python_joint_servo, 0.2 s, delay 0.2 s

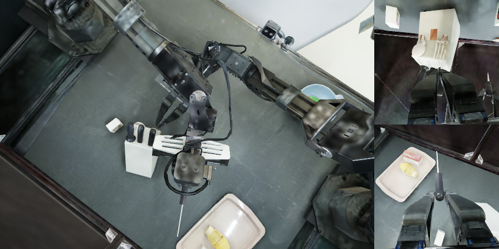R joints -7 20 -2 -55 53 85, 194 51 181, 70 35 -62, 45 -89 1, 13. L joints -9 46 -24 67 82 58, 118 -85 127, 91 -12 -40, 5 98 -18, 0. Camera 159 27 763, -12 -8 -99, -58 81 0
right.servo_j([-0.114, 0.348, -0.040, -0.958, 0.928, 1.477])
right.gripper.move(0.013)
left.servo_j([-0.149, 0.806, -0.419, 1.169, 1.439, 1.006])
left.gripper.move(0.000)

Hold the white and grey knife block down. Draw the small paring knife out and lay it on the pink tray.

right.servo_j([-0.110, 0.481, -0.123, -1.138, 0.807, 1.584])
right.gripper.move(0.000)
left.servo_j([-0.233, 0.768, -0.449, 1.140, 1.519, 1.021])
